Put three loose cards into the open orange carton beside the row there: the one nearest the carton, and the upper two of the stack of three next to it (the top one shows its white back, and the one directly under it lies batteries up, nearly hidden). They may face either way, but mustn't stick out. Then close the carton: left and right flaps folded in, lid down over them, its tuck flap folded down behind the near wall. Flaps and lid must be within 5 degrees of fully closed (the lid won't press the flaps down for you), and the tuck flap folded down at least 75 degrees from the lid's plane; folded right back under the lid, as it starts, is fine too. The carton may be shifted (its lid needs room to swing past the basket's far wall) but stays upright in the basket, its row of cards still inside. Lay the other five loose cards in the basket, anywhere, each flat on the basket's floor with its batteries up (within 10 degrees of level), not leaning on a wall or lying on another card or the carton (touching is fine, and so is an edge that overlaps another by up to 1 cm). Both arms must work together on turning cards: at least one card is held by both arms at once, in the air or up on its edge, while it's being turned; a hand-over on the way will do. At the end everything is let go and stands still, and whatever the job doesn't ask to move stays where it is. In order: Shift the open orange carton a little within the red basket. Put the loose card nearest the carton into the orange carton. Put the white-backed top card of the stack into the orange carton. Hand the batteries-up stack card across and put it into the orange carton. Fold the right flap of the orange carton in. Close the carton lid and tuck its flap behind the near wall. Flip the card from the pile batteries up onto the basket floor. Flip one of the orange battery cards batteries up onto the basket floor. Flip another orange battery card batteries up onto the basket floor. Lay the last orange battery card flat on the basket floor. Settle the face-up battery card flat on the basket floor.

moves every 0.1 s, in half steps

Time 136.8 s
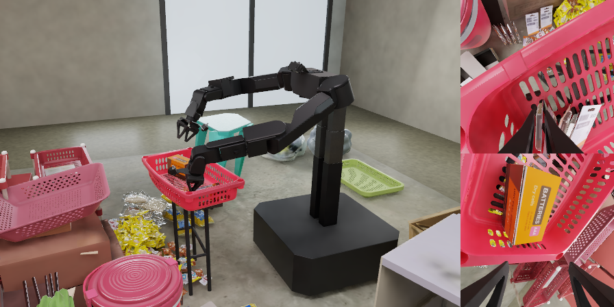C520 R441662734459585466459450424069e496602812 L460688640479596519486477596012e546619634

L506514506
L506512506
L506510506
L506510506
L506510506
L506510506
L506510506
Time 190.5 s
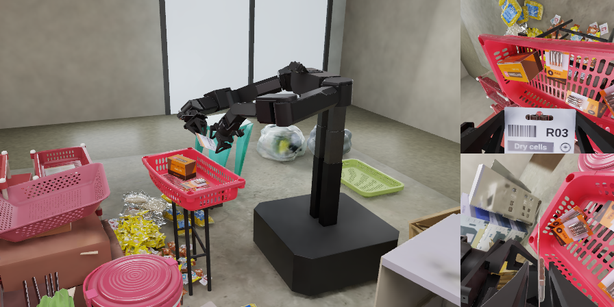C520 R470642683538553424431571515023e493614786 L482654690451579538535557425075e553587621

R494504500
R494502500
R496502501
R496502501
R496502501
R496502501
R496502501
R496502501
R496502501
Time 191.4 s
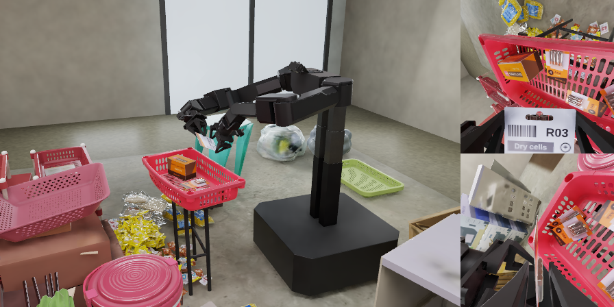C520 R469642683538553424432571516023e493614785 L482654690451579538534557425075e553587621

hold
hold
hold
hold
R501500498500500500477
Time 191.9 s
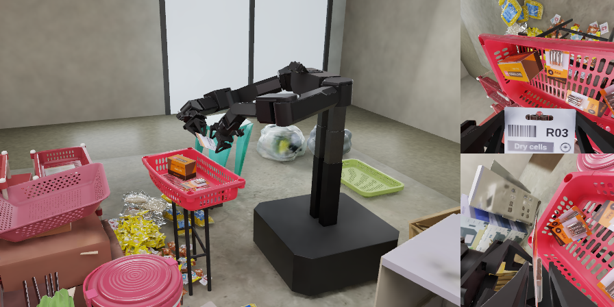C520 R469643683538553424432571516016e493614785 L482654690451579538534557425075e553587621

R500500500500500500477
R500500500500500500491
R496502505
R496502505
R496502505
R497502503
R496502505
R496502505
R496502505
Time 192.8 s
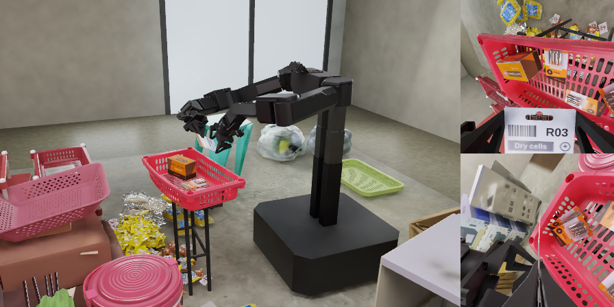C520 R470642682538553424432571516002e493614785 L482654689451579537535556425075e553587621

R496502505 L500500500500502500520
R496502505 L500500500500502500520
R499502504 L499502497500500500515
R499500504 L501506496
